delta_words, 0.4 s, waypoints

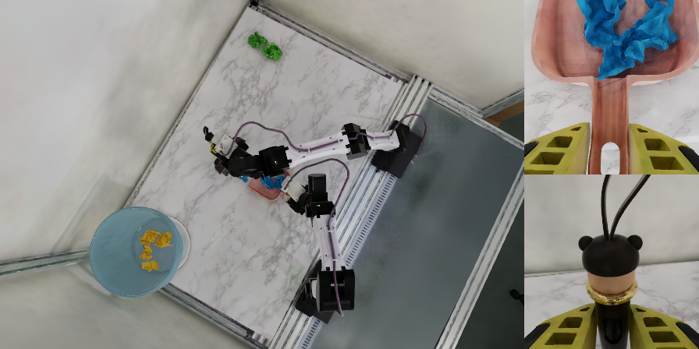R -153 1117 262, -72 38 58, 61 -5 79, 22. L 111 1278 100, -39 88 25, 61 5 79, 25. Camera 1344, 0 99 14, 100 0 0

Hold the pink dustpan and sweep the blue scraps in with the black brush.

R left 11 down 37 near 10 tipnear 2 ccw 3 tipright 1 close 22 L down 18 near 20 tipnear 5 tipright 1 close 11
